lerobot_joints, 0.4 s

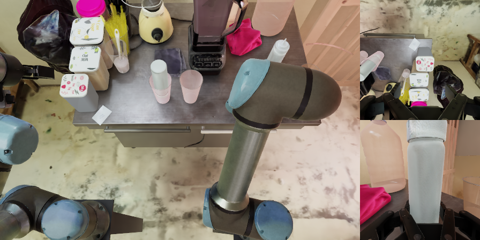R joints 77 -55 111 -45 117 6, 663 -445 56, 75 -64 -18, -65 -76 -1, 58. L joints 73 -127 113 -104 -83 -15, 372 368 424, 47 0 -88, -1 100 -1, 88. Camera -21 -42 1016, 40 1 -92, 0 -100 -1
{"right_j1.pos": 76.9, "right_j2.pos": -54.7, "right_j3.pos": 110.7, "right_j4.pos": -44.9, "right_j5.pos": 116.7, "right_j6.pos": 6.4, "right_grip.pos": 67, "left_j1.pos": 72.9, "left_j2.pos": -126.6, "left_j3.pos": 112.7, "left_j4.pos": -103.7, "left_j5.pos": -82.7, "left_j6.pos": -14.9, "left_grip.pos": 100}

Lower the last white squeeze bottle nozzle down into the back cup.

{"right_j1.pos": 81.2, "right_j2.pos": -66.9, "right_j3.pos": 121.4, "right_j4.pos": -48.3, "right_j5.pos": 111.8, "right_j6.pos": 16.7, "right_grip.pos": 54, "left_j1.pos": 72.9, "left_j2.pos": -126.6, "left_j3.pos": 112.7, "left_j4.pos": -103.7, "left_j5.pos": -82.7, "left_j6.pos": -14.9, "left_grip.pos": 100}
